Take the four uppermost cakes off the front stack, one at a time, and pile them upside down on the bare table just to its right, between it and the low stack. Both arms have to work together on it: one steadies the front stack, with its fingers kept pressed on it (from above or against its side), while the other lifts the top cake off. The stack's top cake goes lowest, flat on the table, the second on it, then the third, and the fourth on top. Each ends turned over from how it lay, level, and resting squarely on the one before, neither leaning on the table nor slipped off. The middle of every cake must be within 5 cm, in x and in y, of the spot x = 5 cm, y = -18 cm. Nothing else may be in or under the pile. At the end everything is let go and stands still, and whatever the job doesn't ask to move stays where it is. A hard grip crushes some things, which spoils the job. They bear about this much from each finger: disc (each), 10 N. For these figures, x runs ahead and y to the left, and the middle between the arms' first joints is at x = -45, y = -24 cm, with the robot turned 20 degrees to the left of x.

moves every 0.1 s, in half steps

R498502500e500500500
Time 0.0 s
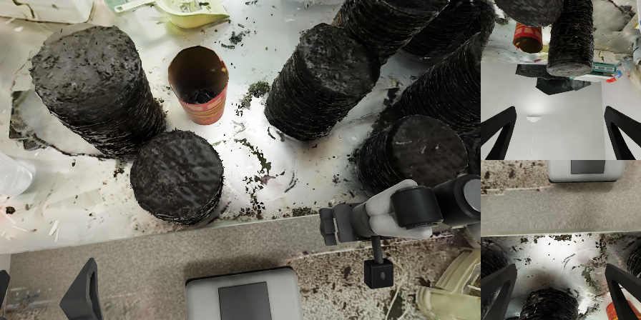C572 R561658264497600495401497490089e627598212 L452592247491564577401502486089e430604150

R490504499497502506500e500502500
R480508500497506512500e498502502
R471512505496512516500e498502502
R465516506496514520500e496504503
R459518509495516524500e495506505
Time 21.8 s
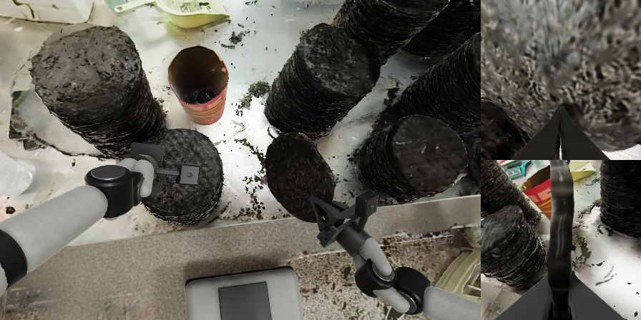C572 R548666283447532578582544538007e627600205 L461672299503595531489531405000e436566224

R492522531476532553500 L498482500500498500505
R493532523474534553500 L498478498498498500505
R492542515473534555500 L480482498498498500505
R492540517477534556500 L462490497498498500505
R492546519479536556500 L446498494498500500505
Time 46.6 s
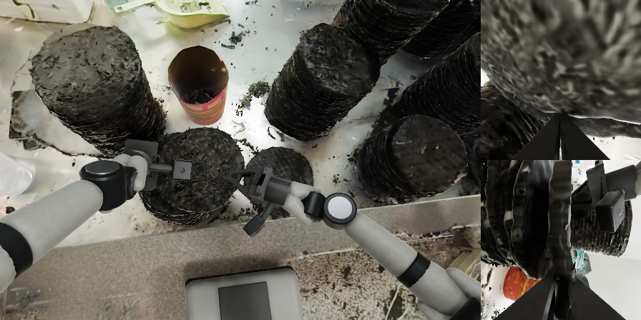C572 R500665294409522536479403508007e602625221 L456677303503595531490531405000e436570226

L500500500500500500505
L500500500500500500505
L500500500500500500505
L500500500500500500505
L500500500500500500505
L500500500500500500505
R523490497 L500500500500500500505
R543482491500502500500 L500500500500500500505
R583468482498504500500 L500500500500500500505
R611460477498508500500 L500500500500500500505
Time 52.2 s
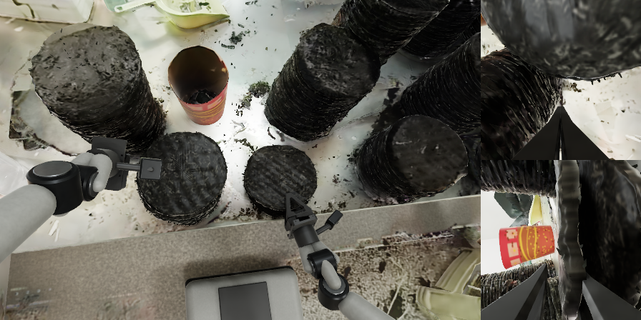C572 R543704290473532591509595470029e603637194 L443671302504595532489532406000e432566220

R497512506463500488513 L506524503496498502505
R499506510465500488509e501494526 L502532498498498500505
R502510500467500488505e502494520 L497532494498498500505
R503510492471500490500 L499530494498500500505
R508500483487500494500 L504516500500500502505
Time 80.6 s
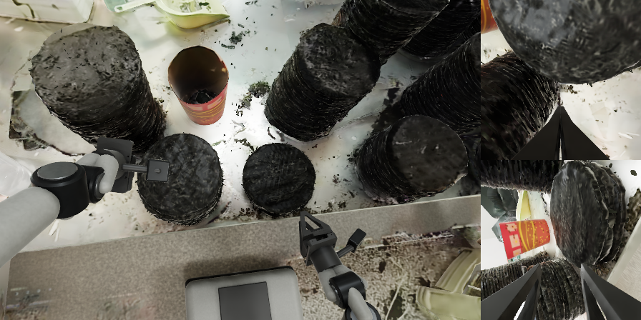C572 R548687274473544586513590457040e619622190 L447666299504595530490530405000e431562218

L500500500500500500505
L500500500500500500505
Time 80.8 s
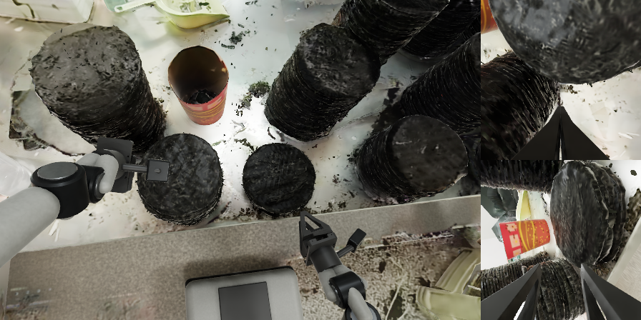C572 R548687274473544586513590457040e619622190 L447666299504595530490530405000e431562218

done
